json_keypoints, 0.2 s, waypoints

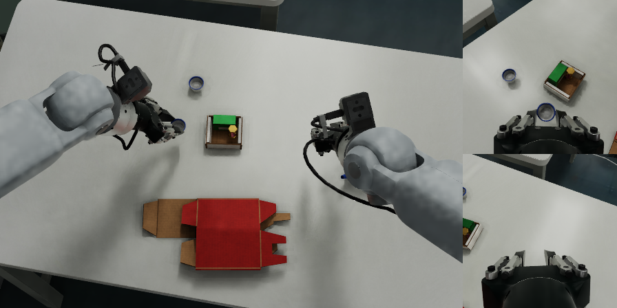R 624 -183 99, 54 19 -82, 34 -94 0, 32. L 627 92 63, 29 -41 -86, -81 -59 1, 30. Camera 104 -50 1204, 38 3 -92, 7 -100 0
{"right": {"points": [560.0, -205.4, 197.8, 615.5, -158.6, 98.9, 633.0, -207.0, 99.2]}, "left": {"points": [591.6, 140.9, 166.3, 606.7, 77.0, 62.8, 647.1, 106.6, 62.5]}}

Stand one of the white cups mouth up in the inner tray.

{"right": {"points": [560.4, -205.2, 197.0, 615.9, -157.8, 98.2, 633.8, -207.5, 98.5]}, "left": {"points": [588.7, 123.5, 169.4, 610.7, 64.5, 65.3, 641.4, 89.2, 65.3]}}
